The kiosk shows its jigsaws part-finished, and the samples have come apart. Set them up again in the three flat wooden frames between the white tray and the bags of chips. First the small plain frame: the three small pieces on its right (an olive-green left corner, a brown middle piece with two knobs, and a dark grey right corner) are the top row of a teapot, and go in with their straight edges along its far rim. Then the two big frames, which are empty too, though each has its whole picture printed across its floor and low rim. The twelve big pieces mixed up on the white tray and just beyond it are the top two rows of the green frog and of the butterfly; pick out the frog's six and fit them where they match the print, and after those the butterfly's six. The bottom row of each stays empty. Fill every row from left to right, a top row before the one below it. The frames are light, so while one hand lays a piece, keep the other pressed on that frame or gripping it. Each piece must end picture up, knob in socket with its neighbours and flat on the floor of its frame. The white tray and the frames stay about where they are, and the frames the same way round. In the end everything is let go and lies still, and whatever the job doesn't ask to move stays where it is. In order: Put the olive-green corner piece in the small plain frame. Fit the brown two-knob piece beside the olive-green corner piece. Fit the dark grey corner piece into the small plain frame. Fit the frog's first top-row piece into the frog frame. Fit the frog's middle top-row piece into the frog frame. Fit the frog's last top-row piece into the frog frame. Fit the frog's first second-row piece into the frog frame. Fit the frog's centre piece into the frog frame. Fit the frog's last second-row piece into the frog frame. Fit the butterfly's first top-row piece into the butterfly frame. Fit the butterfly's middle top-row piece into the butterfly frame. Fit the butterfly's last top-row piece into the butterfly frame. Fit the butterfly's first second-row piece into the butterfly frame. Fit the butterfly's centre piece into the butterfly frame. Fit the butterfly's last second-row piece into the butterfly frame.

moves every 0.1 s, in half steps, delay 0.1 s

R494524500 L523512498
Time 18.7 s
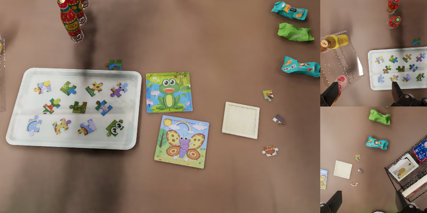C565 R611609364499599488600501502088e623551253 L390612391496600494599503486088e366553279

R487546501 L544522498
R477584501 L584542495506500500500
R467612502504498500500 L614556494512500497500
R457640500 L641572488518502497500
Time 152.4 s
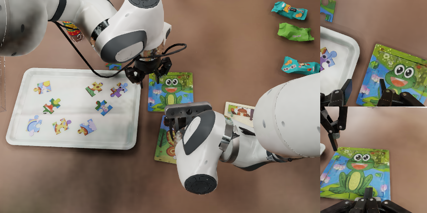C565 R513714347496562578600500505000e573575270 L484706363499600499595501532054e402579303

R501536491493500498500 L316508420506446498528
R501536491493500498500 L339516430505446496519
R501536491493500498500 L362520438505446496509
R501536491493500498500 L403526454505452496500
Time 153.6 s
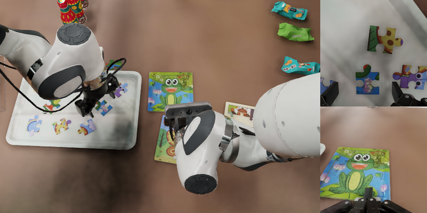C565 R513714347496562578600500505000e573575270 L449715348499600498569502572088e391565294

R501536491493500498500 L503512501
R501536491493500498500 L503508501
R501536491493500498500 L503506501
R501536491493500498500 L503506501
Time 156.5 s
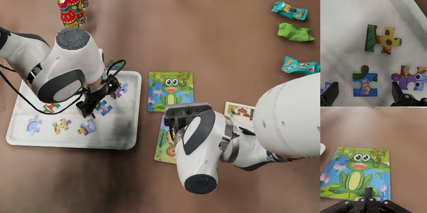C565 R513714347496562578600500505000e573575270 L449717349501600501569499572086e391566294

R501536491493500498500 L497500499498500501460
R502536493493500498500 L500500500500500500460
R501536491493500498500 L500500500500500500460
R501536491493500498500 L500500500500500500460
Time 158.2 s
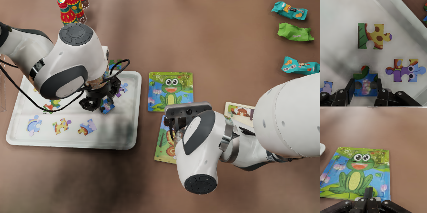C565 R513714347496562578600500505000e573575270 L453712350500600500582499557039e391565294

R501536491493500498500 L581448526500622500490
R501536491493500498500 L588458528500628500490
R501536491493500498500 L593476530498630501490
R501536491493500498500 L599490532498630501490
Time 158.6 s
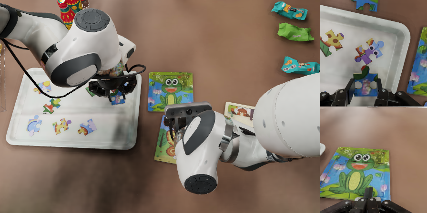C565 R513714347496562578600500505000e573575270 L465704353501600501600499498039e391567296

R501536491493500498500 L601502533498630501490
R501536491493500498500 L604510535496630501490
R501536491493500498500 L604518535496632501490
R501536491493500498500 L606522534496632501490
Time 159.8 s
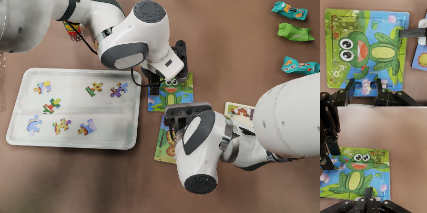C565 R513714347496562578600500505000e573575270 L492712362500600500499500400039e399587313

R501536491493500498500 L511514496498508501490
R501536491493500498500 L511510496497506499490
R501536491493500498500 L511506496499506498490
R501536491493500498500 L511502496
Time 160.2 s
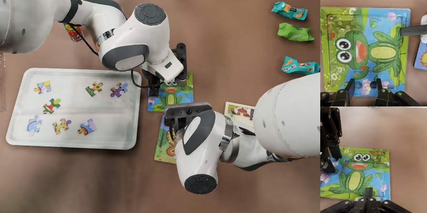C565 R513714347496562578600500505000e573575270 L492714362499600500498500400039e399588314

R501536491493500498500 L512502497
R501536491493500498500 L513500495
R501536491493500498500 L513500495
R501536491493500498500 L511500496
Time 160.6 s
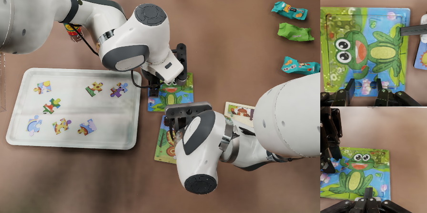C565 R513714347496562578600500505000e573575270 L492714362500600500497500400039e399589314

R501536491493500498500 L508502499
R501536491493500498500 L506502500
R501536491493500498500 L503502501
R501536491493500498500
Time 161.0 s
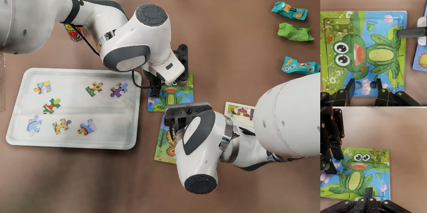C565 R513714347496562578600500505000e573575270 L493714362500600499496499400039e400589314

R501536491493500498500
R501536491493500498500
R501536491493500498500
R501536491493500498500 L503502501
R501536491493500498500 L505504502
R501536491493500498500 L506504504
R501536491493500498500 L508506503
R501536491493500498500 L508506503
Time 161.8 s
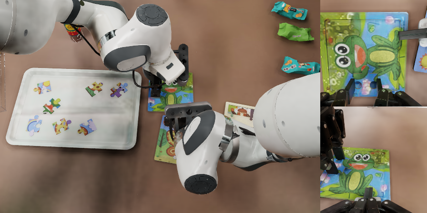C565 R513714347496562578600500505000e573575270 L493715362501600499496499400039e400590314

R501536491493500498500 L507506502
R501536491493500498500 L505504502
R501536491493500498500 L503502503
R501536491493500498500
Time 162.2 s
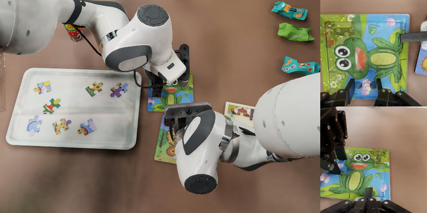C565 R513714347496562578600500505000e573575270 L494715363501600499496499400039e400591315

R501536491493500498500
R501536491493500498500
R501536491493500498500
R501536491493500498500
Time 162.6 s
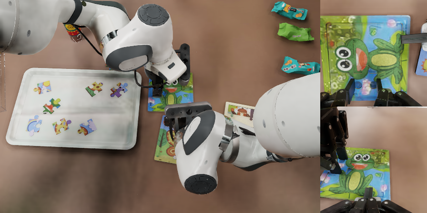C565 R513714347496562578600500505000e573575270 L495715363501600499496499400039e401591315

R501536491493500498500 L496502500
R502536493493500498500 L496500500
R501536491493500498500 L496500500
R501536491493500498500
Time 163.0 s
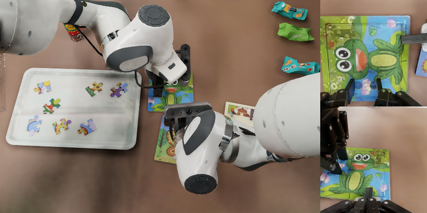C565 R513714347496562578600500505000e573575270 L495715363501600500496500400039e401591314

R501536491493500498500
R501536491493500498500
R501536491493500498500
R501536491493500498500
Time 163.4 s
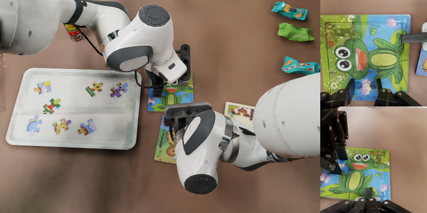C565 R513714347496562578600500505000e573575270 L495716363500600500496500400039e401591314

R501536491493500498500 L500500500500500500514
R501536491493500498500 L500500500500500500507
R501536491493500498500 L500500500500500500507
R501536491493500498500
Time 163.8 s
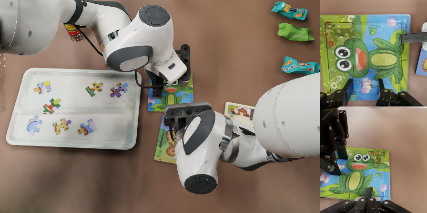C565 R513714347496562578600500505000e573575270 L495715363500600500496500400045e401591314

R501536491493500498500
R501536491493500498500
R501536491493500498500
R501536491493500498500
R501536491493500498500
R501536491493500498500
R502536493493500498500 L484482498
R501536491493500498500 L471464496
R501536491493500498500 L432452492498472501500
R501536491493500498500 L393442484498446501500
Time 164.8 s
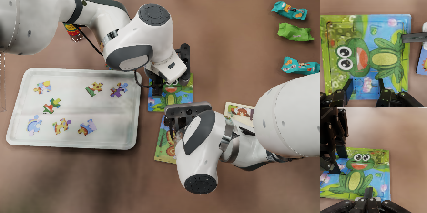C565 R513714347496562578600500505000e573575270 L494714363500600500497500400046e400590314

R501536491493500498500 L349444471498412501500
R501536491493500498500 L322448462499390498500
R501536491493500498500 L305458456501376497500
R501536491493500498500 L299466452501368497500
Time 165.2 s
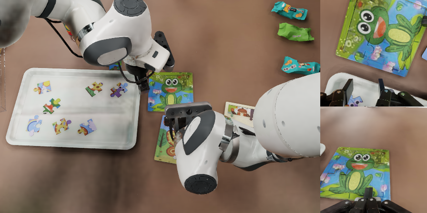C565 R513714347496562578600500505000e573575270 L477709364499600499536499407046e392579310

R501536491493500498500 L295476449501364497500
R502536493493500498500 L299480448503364497500
R501536491493500498500 L302488449506364498540
R501536491493500498500 L306492449506364498540
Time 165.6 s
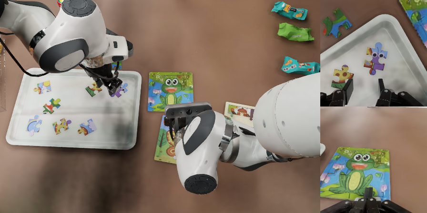C565 R513714347496562578600500505000e573575270 L446707360499600498589500455049e382565298

R501536491493500498500 L313500451506364498539
R501536491493500498500 L318504453505364496529
R501536491493500498500 L342514459507364495519
R501536491493500498500 L365520463507364495510
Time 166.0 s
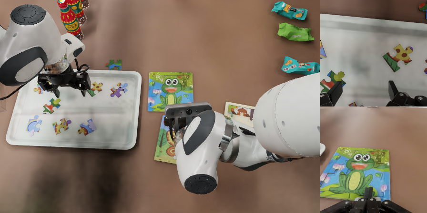C565 R513714347496562578600500505000e573575270 L422708356498600498599502512083e376559291

R501536491493500498500 L406526468507378497500
R501536491493500498500 L440530474505394496500
R501536491493500498500 L471528481505430496500
R501536491493500498500 L492526486505458496500
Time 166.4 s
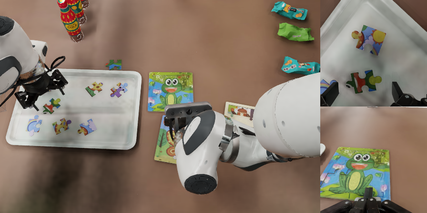C565 R513714347496562578600500505000e573575270 L406713353498600499577502564088e373558289

R501536491493500498500 L503526490505478496500
R501536491493500498500 L505526491503486497500
R501536491493500498500 L503524492503490497500
R501536491493500498500 L500520496503492497500
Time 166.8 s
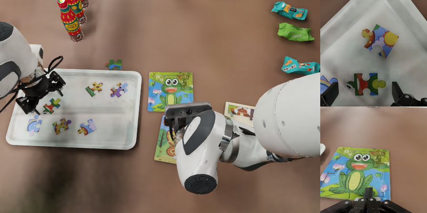C565 R513714347496562578600500505000e573575270 L406716352498600499569502572088e374559291

R501536491493500498500 L501514497505494496500
R501536491493500498500 L502508499505496496500
R501536491493500498500 L502506499505496496500
R501536491493500498500 L501504497503496497500
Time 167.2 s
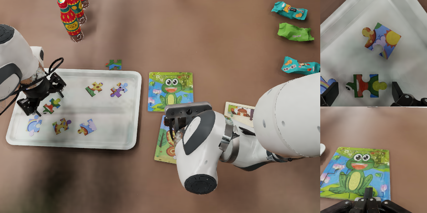C565 R513714347496562578600500505000e573575270 L406717352499600499569502573088e375559292

R501536491493500498500 L501504497503496497500
R501536491493500498500 L499504496
R501536491493500498500 L499504496
R501536491493500498500 L497502497
